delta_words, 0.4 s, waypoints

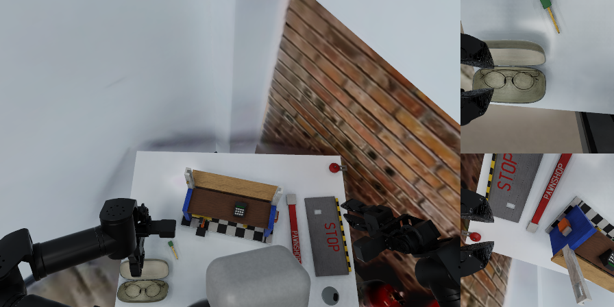R 367 1006 266, -34 82 46, -34 -57 75, 27. L -265 1143 107, 0 86 -51, 3 -51 -86, 28. Camera 1248, 2 91 41, 100 -2 0

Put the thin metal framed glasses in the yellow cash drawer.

R right 37 down 14 away 5 tipnear 4 cw 2 tipright 2 close 1 L right 0 tipaway 0
